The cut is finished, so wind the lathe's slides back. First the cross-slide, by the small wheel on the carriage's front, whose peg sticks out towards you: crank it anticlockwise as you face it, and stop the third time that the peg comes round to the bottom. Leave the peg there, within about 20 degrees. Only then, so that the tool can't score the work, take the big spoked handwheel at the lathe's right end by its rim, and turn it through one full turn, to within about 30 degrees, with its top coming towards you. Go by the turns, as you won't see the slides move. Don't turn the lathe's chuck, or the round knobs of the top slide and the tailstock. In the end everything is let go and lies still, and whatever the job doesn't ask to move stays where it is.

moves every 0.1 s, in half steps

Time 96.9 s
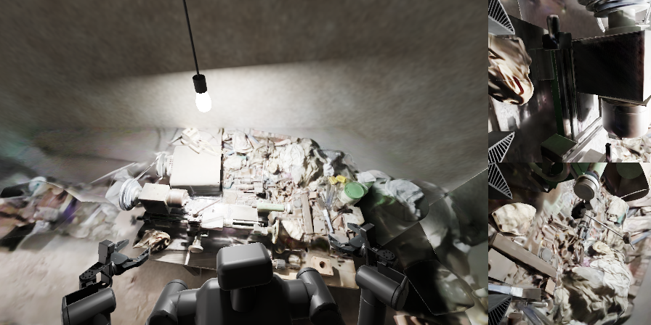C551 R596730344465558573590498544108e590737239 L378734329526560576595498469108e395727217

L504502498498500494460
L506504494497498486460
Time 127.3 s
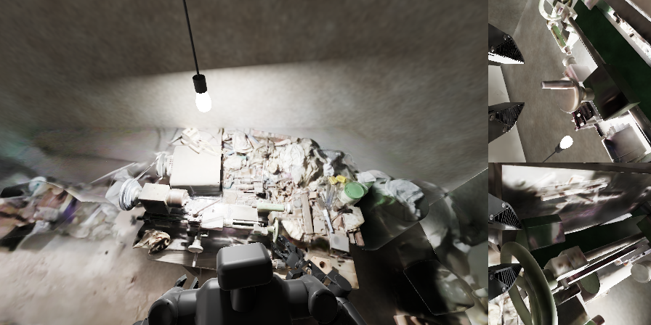C551 R531768344435521573534422553045e599717227 L435749297548456575426434509051e395714208

R529500471459500528500
R524492461444500539500
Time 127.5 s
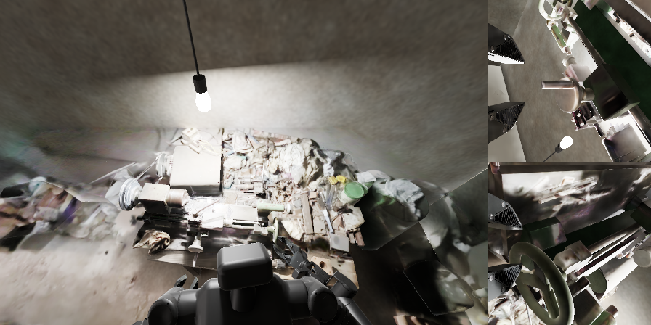C551 R534767341432525569543438565045e602712227 L435749297548456575426434509051e395714208

R510472457430502548500
R500458460420504550500
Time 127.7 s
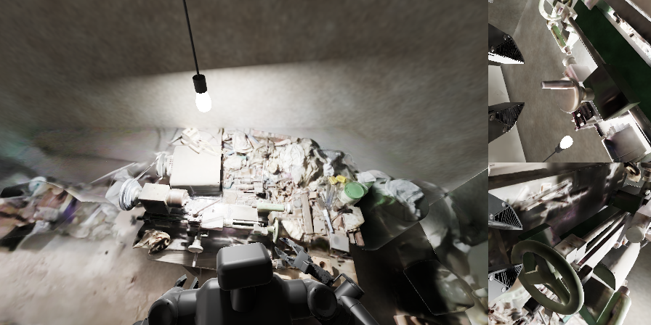C551 R535764337428530563554468578045e605704227 L435749297548456575426434509051e395714208

R496444468416506546500
R497436478412506542500
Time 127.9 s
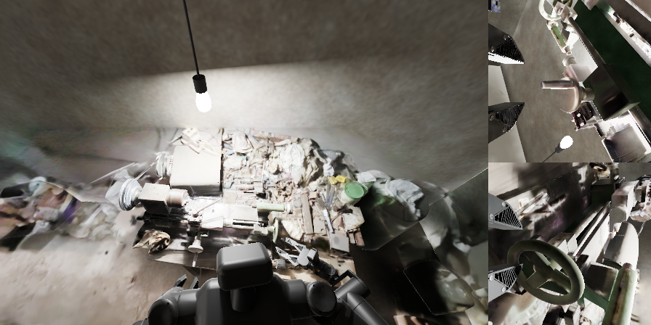C551 R535758335424535555560503580045e608695228 L435749297548456575426434509051e395714208

R498430496410510535500e527424525
R499428510405512529500
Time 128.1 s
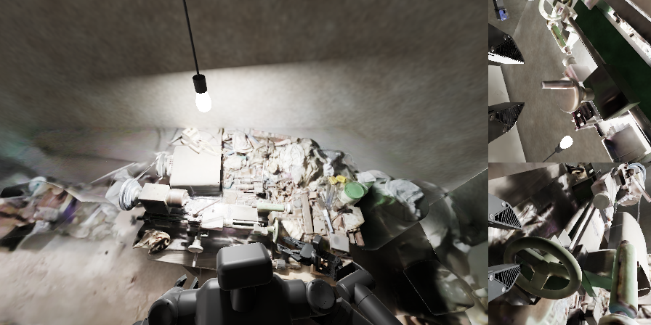C551 R536753336422540548562533572045e611688231 L435749297548456575426434509051e395714208

R495428522405514523500e557452599
R495434528407516519500e562460627
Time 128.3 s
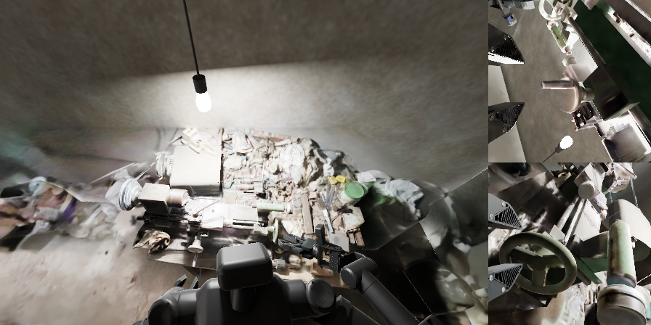C551 R537749339422546543563552558045e615685237 L435749297548456575426434509051e395714208

R489444517429510514500e547470608
R485446521434508511500e542474614
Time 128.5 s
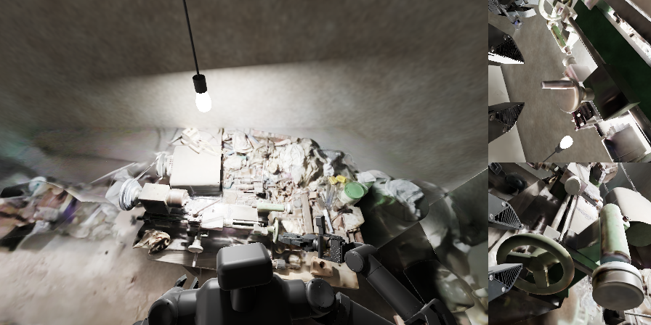C551 R536745340421551534562568540045e619683247 L435749297548456575426434509051e395714208

R490458531442510505500e534480616
R492482532466508500500
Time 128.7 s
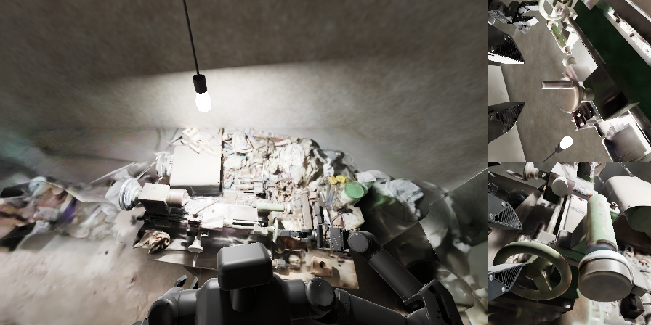C551 R535741343422556528562575524045e622681257 L435749297548456575426434509051e395714208

R487502523486502499500
R485514511492500500500
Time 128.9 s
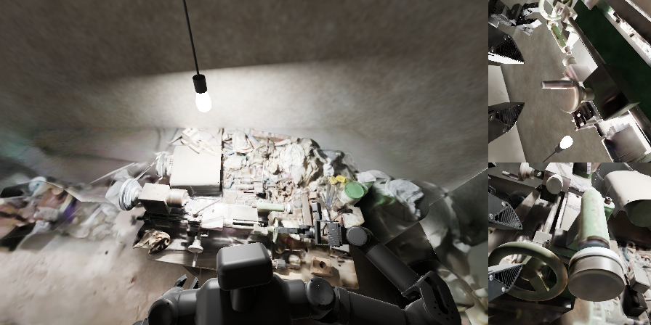C551 R533742345422557526562575521045e623681262 L435749297548456575426434509051e395714208

R482514509
R486514503
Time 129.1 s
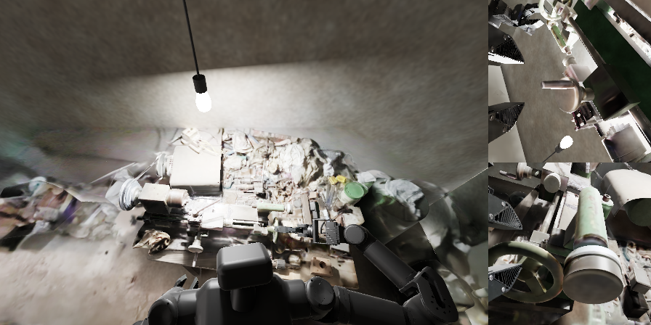C551 R532743346422557525562576520045e623681264 L435749297548456575426434509051e395714208

R490510499
R494506498
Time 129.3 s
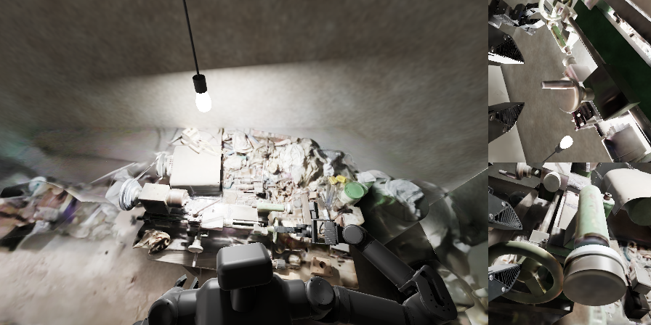C551 R531744346422557525562576520045e623681265 L435749297548456575426434509051e395714208

R498502498
hold
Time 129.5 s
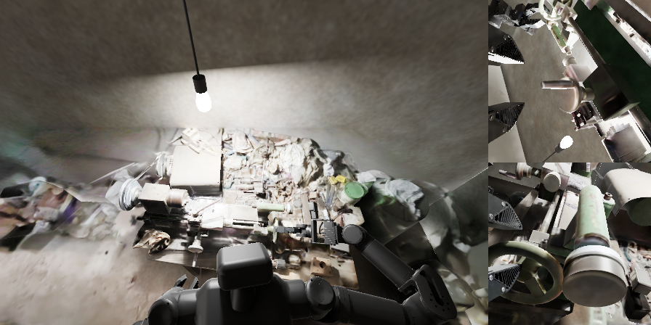C551 R531744346422557525562576520045e623681265 L435749297548456575426434509051e395714208

hold
R500502498500500500469
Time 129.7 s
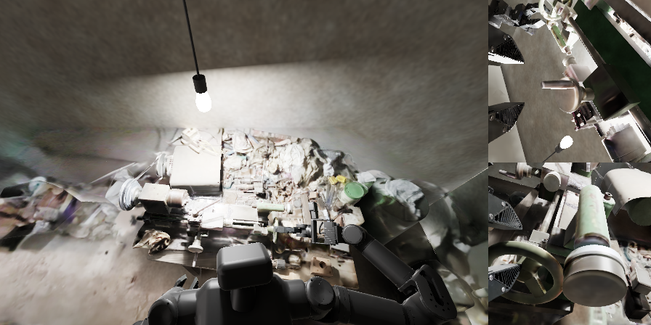C551 R531744346422557525562576520042e623681265 L435749297548456575426434509051e395714208

R500502498500500500470
R500500500500500500478
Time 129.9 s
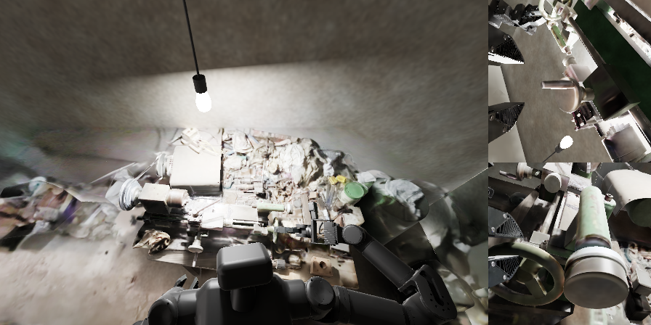C551 R530743346421557525561576520021e623681265 L435749297548456575426434509051e395714208

R502502500500500498492
R504506496508498498500
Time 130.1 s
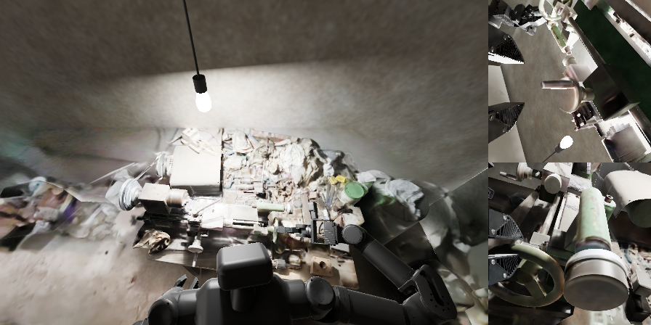C551 R530743346421556525561576522019e623681264 L435749297548456575426434509051e395714208

R504508492516496497500
R501514484530492496500
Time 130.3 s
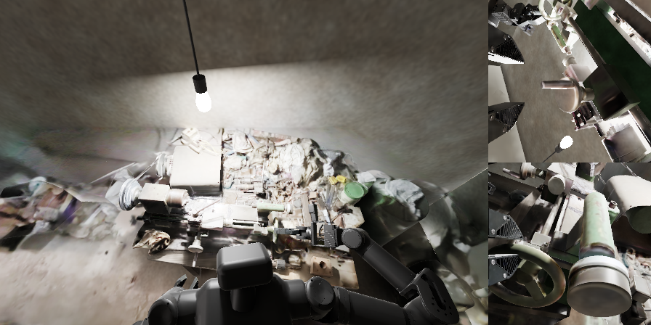C551 R530744345421555528561573530019e622681261 L435749297548456575426434509051e395714208

R501518478544488496506
R501522476548488494500
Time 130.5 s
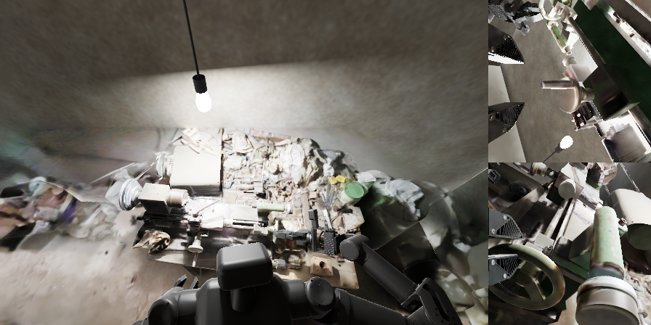C551 R530745343420550533560565546020e621682254 L435749297548456575426434509051e395714208

R501526476548488492500
R501528480548490490500
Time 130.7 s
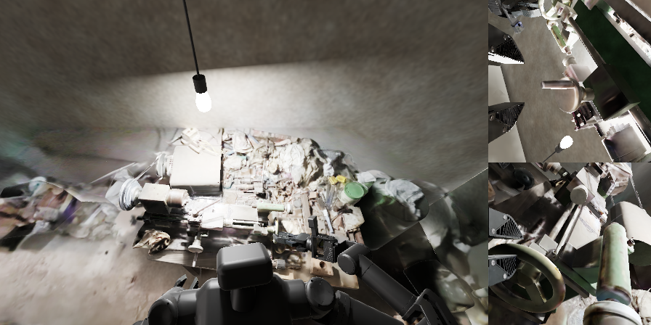C551 R529747340420546538559553561020e619683247 L435749297548456575426434509051e395714208

R503530482548492490500
R503532486547494488500
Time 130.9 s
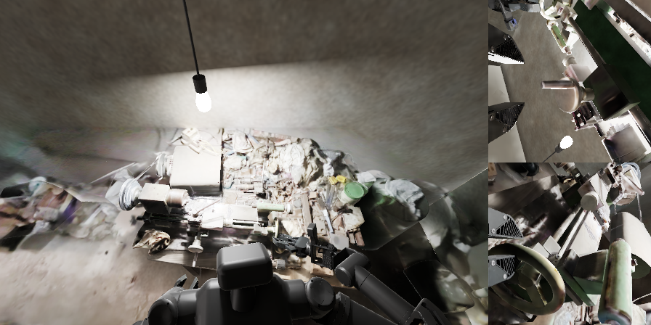C551 R529750339420542543558537572021e617684242 L435749297548456575426434509051e395714208

R503534490547496488500
R504536494545496486500
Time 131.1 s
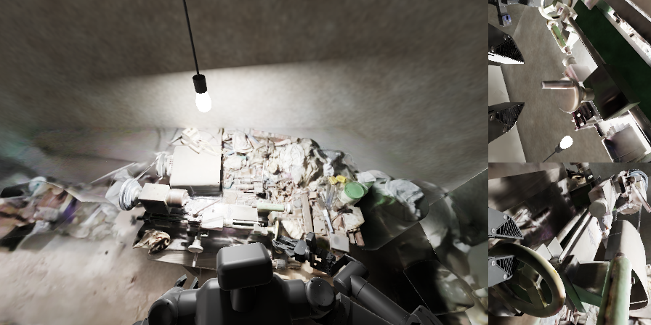C551 R529753338421538549558519579021e616686240 L435749297548456575426434509051e395714208

R504538496545496482500e489542485
R504538502545496478500e492548490
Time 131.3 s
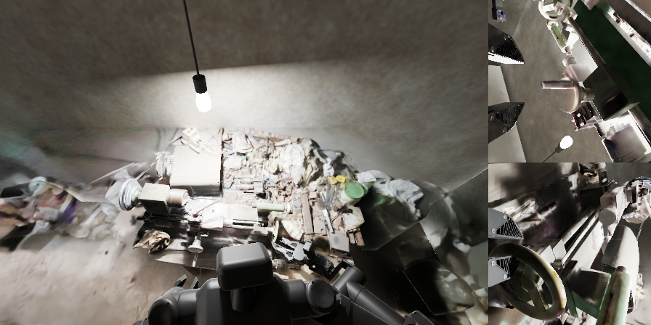C551 R528756337423535553557500582021e615690238 L435749297548456575426434509051e395714208

R504536506545498478500
R505534512547498476500
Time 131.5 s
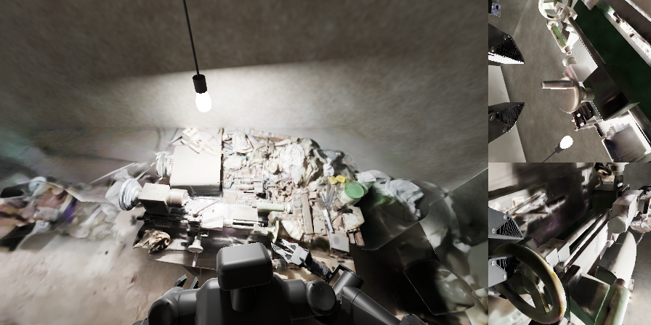C551 R528760337425532558555480581021e615695238 L435749297548456575426434509051e395714208

R505534516547498472500
R503532520548498468500
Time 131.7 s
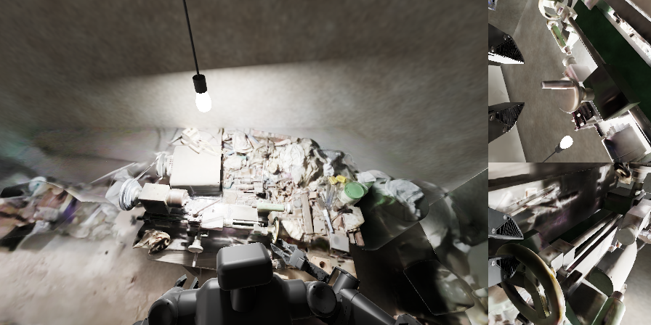C551 R529763339428529563550459576021e614699239 L435749297548456575426434509051e395714208

R503528524548498466500
R503524526548498466500
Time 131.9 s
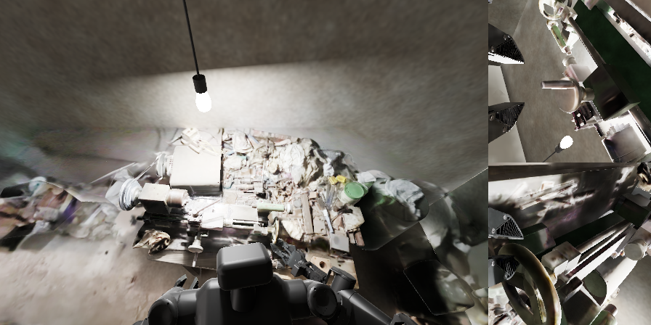C551 R529766341431526568543440567021e613703240 L435749297548456575426434509051e395714208

R503520528550500463500e480550491
R503514524537500472500e479540485
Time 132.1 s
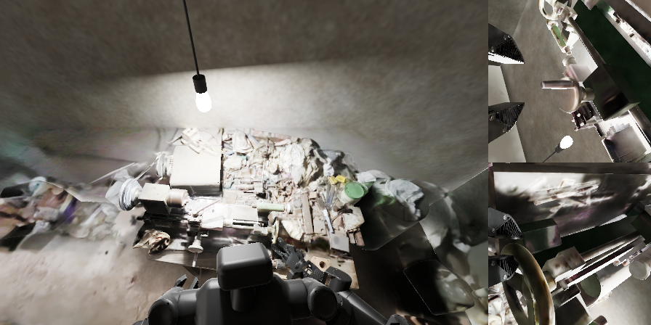C551 R529768343434523572534424556021e612707239 L435749297548456575426434509051e395714208

R501508518523502483500
R501502510511502489500
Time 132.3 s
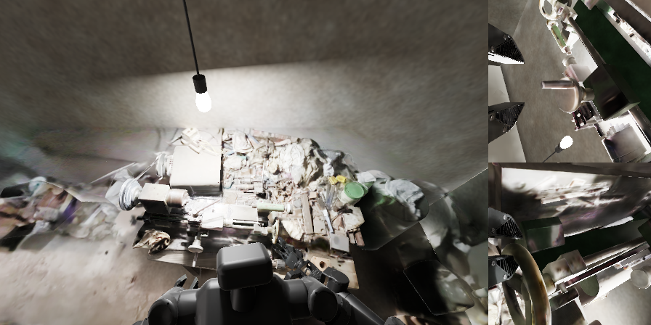C551 R529769344436522574530419550021e610709238 L435749297548456575426434509051e395714208

R500500506
R500500504
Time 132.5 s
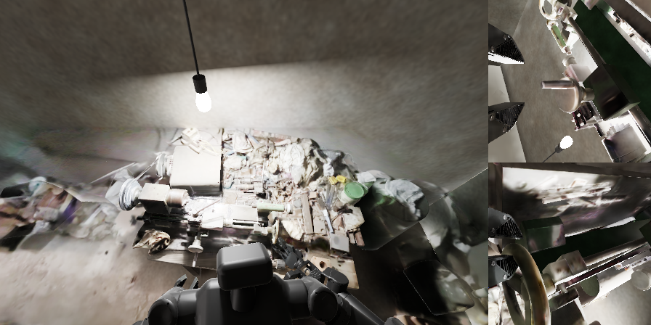C551 R529769344436522574529418549021e610710238 L435749297548456575426434509051e395714208

hold
hold
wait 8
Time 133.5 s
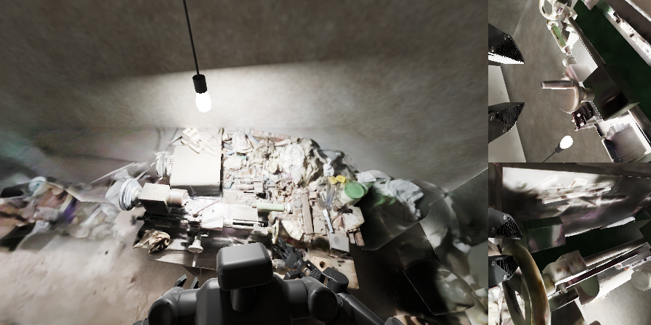C551 R529769344436522574529418549021e610710238 L435749297548456575426434509051e395714208

R504500504500500500529
R506500502500500500529
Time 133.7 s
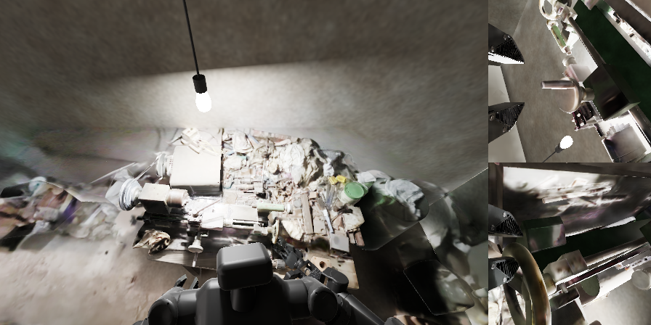C551 R530769345436522574529418549034e610710238 L435749297548456575426434509051e395714208

R516500499500500500523
R524502495500500500508
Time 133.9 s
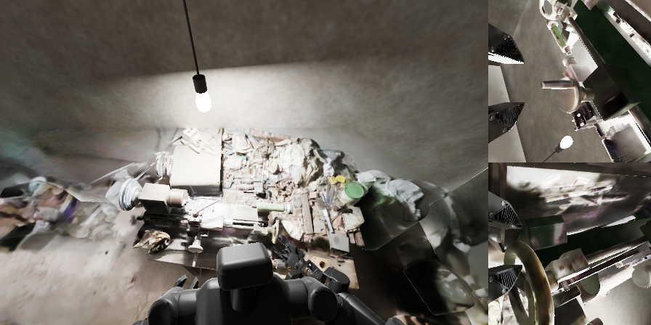C551 R531768344436521574529418549049e610708237 L435749297548456575426434509051e395714208

R539486484
R551466475
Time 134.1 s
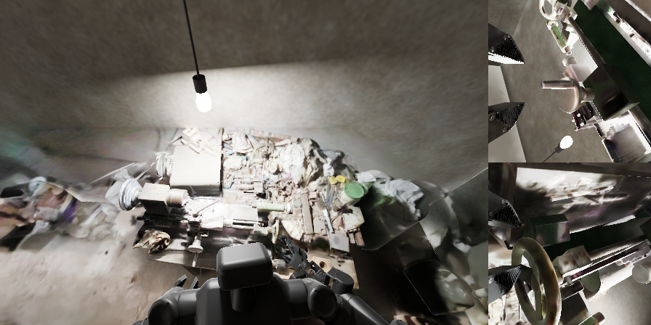C551 R536766342436521574530418549049e611705236 L435749297548456575426434509051e395714208

R547450472
R537442470
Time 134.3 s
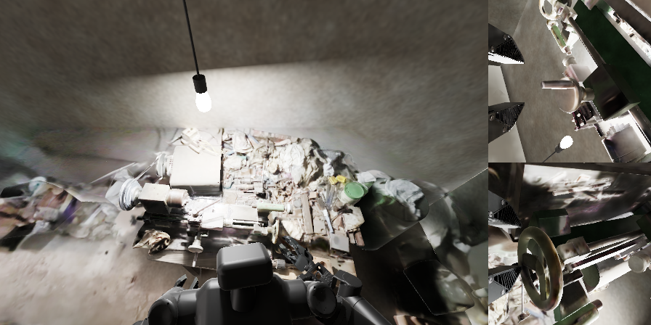C551 R540761340436521574530418549049e610699232 L435749297548456575426434509051e395714208

R523454477
R515470485
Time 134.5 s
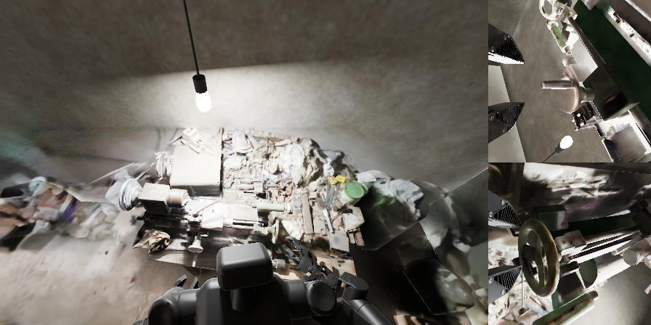C551 R542756338436521574529418549049e609695228 L435749297548456575426434509051e395714208

R506486494
R500496498
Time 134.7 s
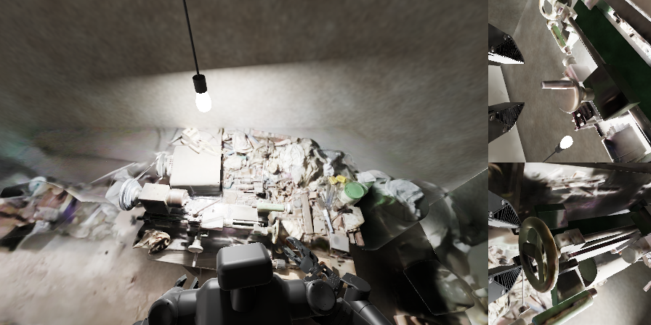C551 R543755337437521574529418549049e608693228 L435749297548456575426434509051e395714208

hold
hold
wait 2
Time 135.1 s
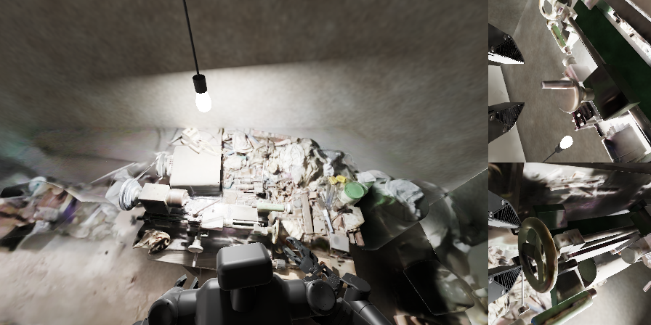C551 R542755337436521574529418549049e608693228 L435749297548456575426434509051e395714208

hold
hold
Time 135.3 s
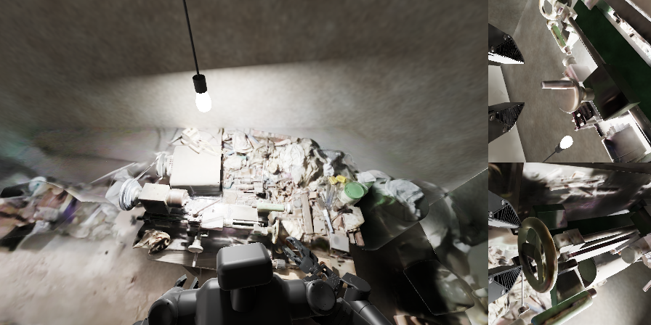C551 R542755337436521574529418549049e608693228 L435749297548456575426434509051e395714208

hold
hold
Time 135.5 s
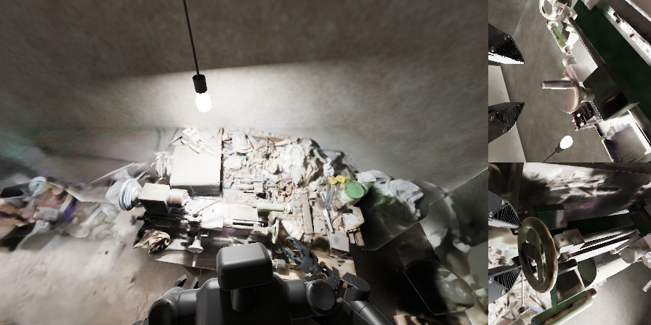C551 R542755337436521574529418549049e608693227 L435749297548456575426434509051e395714208

hold
hold
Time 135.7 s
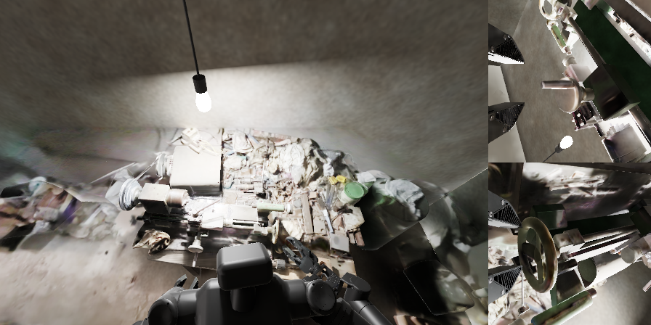C551 R542755337436521574529418549049e608693227 L435749297548456575426434509051e395714208

hold
hold
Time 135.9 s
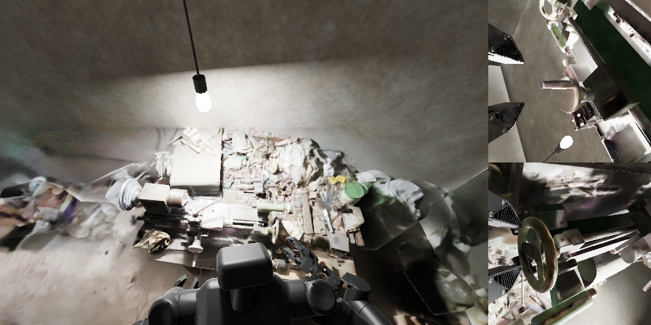C551 R542755337436521574529418549049e608693227 L435749297548456575426434509051e395714208

done
